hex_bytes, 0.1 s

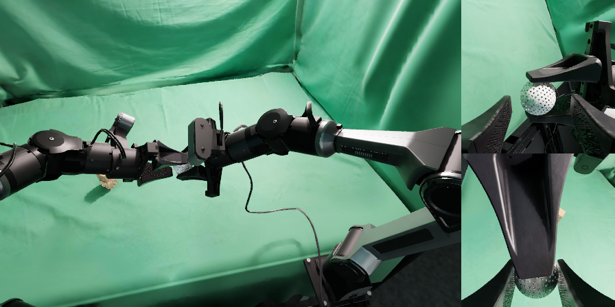R -99 466 367, -82 56 9, -8 -28 96, 39. L -118 452 359, 80 49 34, 56 -81 -15, 60. Camera 664, 0 76 65, 100 0 0

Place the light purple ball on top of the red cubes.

800800800800800800A907FE7FF8278008008006BD
